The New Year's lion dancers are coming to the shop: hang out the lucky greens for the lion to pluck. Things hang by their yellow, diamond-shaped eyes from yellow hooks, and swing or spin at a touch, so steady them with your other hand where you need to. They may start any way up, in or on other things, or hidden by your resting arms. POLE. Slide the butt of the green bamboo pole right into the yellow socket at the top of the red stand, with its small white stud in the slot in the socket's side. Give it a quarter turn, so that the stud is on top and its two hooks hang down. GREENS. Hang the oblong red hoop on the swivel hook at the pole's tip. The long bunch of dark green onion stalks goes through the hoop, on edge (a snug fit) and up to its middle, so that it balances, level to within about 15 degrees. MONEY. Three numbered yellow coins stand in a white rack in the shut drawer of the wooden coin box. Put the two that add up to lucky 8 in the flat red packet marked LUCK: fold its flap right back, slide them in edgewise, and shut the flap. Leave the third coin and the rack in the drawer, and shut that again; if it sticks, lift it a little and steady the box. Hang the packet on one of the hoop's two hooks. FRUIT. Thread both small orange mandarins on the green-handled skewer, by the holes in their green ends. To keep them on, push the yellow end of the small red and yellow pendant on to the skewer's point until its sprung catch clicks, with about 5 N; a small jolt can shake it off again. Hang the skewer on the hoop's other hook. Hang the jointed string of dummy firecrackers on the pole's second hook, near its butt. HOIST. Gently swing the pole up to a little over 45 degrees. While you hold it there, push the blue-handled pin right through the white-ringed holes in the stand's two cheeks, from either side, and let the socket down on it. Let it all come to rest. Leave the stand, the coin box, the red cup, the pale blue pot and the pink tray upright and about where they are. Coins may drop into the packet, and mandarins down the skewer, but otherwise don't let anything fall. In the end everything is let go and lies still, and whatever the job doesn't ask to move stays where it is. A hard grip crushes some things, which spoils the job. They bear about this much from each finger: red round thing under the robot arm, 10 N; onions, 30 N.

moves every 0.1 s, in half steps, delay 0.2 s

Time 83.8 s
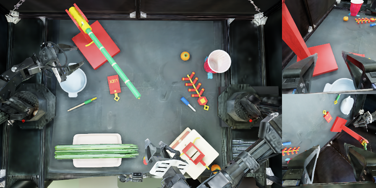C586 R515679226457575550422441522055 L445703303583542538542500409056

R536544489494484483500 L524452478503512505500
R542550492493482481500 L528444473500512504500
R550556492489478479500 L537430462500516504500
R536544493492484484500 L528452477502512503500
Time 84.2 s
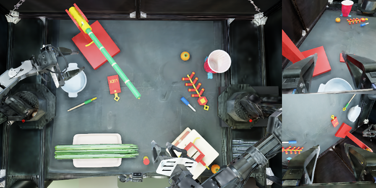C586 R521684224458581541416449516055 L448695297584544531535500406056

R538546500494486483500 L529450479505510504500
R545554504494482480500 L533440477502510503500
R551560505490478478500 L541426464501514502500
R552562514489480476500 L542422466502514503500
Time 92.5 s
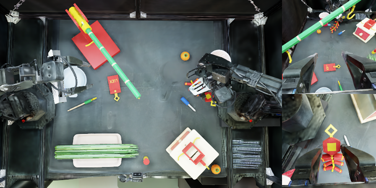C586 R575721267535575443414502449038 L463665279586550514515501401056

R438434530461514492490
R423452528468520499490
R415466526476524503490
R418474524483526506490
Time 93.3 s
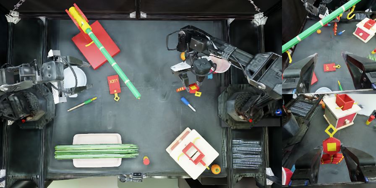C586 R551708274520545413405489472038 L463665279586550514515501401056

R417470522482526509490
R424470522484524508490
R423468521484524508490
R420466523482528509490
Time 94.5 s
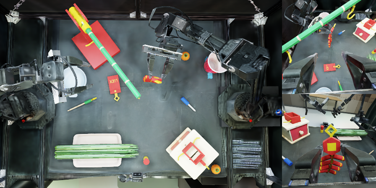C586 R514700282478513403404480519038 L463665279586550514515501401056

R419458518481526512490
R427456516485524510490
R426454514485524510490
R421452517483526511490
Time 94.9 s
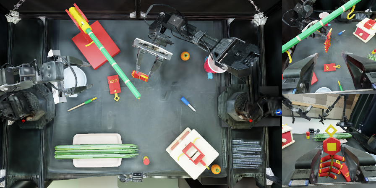C586 R501697285464500407409481536038 L463665279586550514515501401056

R429454515483524511490
R429452515483524511490
R423448516481526512490
R431450515483522511490
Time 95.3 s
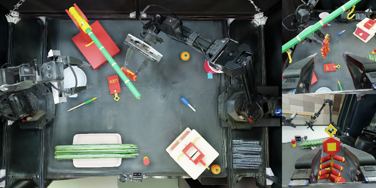C586 R488694288449487415417484553038 L463665279586550514515501401056

R430446514483524511490
R424444515481526512490
R433446514483522511490
R433450517483522511490
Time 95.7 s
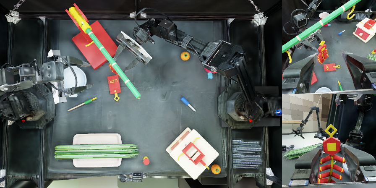C586 R477692290439478424425488565038 L463665279586550514515501401056

R430452521481526512490
R427452523480528513490
R426444519481526515490
R433440517483524514490
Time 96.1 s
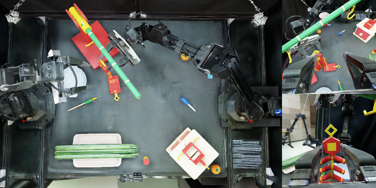C586 R463690293428466440437496578038 L463665279586550514515501401056

R444438517487522513490
R461440513491516513490
R471442514491514513490
R475440513493514512490
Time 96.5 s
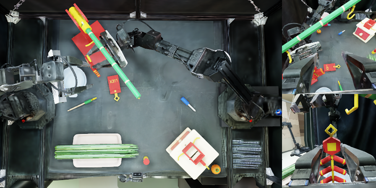C586 R454688295423460451446502584038 L463665279586550514515501401056

R477440512493512512490
R483440506496510512490
R489446505498508511490
R496444509498506511490
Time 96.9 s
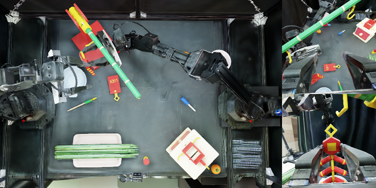C586 R449687297420456459452506587038 L463665279586550514515501401056

R500442514498506511490
R501442516498508511490
R502442515499508510490
R504444510501504509490
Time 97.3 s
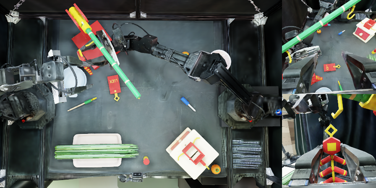C586 R448685299419454464455509589038 L463665279586550514515501401056

R505446504502502511490
R506446501502500511490
R507446500504500510490
R507446500504500510490
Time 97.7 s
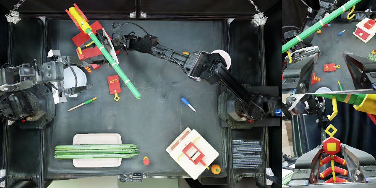C586 R448685300418454466457509590038 L463665279586550514515501401056

R507448500504500510490
R506450501503500508490
R506456501503500508490
R504466500502500506490
R502482499
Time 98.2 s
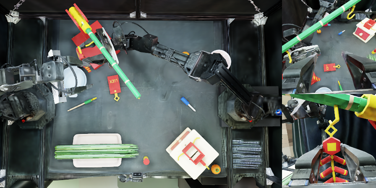C586 R449681300419452465457507590038 L463665279586550514515501401056

R500492500
hold
hold
hold
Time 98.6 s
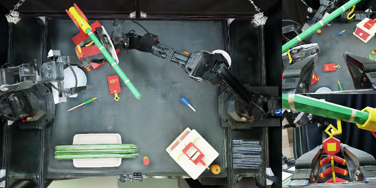C586 R449679300420451465457506590038 L463665279586550514515501401056

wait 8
R505502504
R510504505501500497490
R514504507
R518510513501500494490
R513512513
R509512511
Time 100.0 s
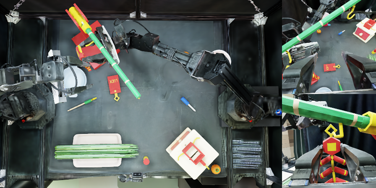C586 R450678300420452464456506590038 L463665279586550514515501401056

R505512504
R502512503
R501512502
R501512502
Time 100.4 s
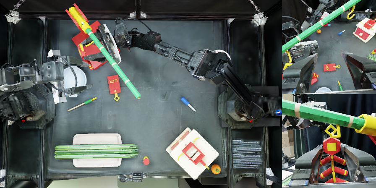C586 R451678301420452464456506590038 L463665279586550514515501401056

R501510502
R501508502
R502506503
R502504503
R500502504
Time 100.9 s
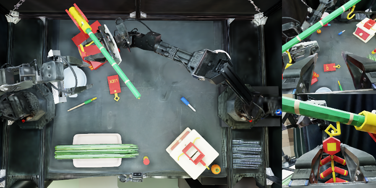C586 R451679301419453464456507590038 L463665279586550514515501401056

hold
hold
hold
hold
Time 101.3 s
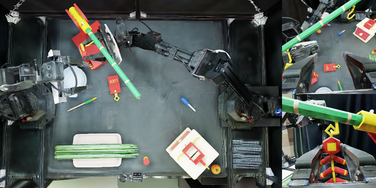C586 R452679301419453464456507589038 L463665279586550514515501401056

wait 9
R506498501498498501490
R509498504
R512504504
R513506509
R515506509
R514508507501500497490
R510504505
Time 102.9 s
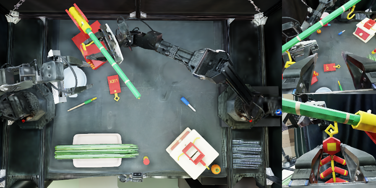C586 R453680302420452464455508589038 L463665279586550514515501401056

R512504507
R513506506502500496490
R510506505
R508502505
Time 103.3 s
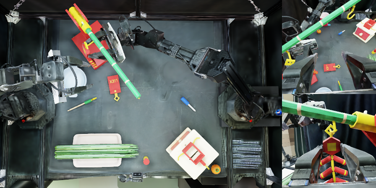C586 R455681303419454464456507589038 L463665279586550514515501401056

R504504502
R503504498
R503502501
R503502501
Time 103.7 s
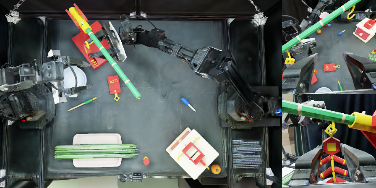C586 R455681304419455463456507589038 L463665279586550514515501401056

hold
hold
hold
hold
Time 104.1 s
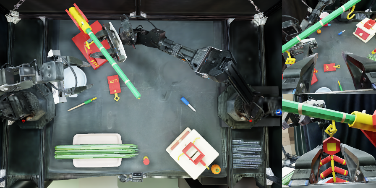C586 R456681304419455463456507589038 L463665279586550514515501401056

hold
R505500504506500494490
R510502508510500489490
R513502513512502485490
R514504515513502482490
R508506509509502487490
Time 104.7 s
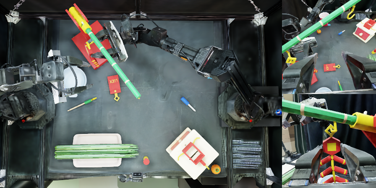C586 R457681304417461461456505590038 L463665279586550514515501401056

R505506508509502487490
R507506507510500486490
R507506507507500488490
R505508508509502487490
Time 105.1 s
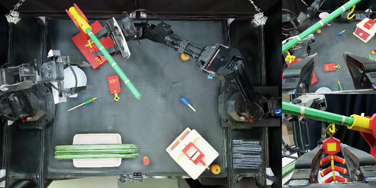C586 R459682305414471459457503590038 L463665279586550514515501401056

R505514508513502482490
R503510505509500487490
R500506504503500493490
R499504503501500497515
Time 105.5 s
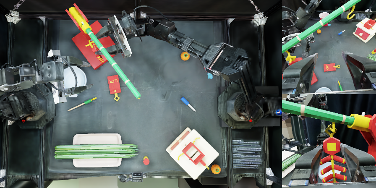C586 R460683306412480458457501590038 L463665279586550514515501401056

R499502503500502500515
R498502501500502500512
R497504502
R497502499
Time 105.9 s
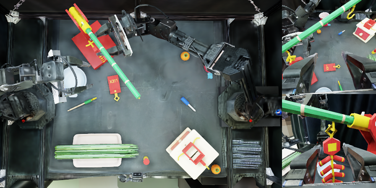C586 R460683307411481458457501590051 L463665279586550514515501401056

hold
hold
hold
hold
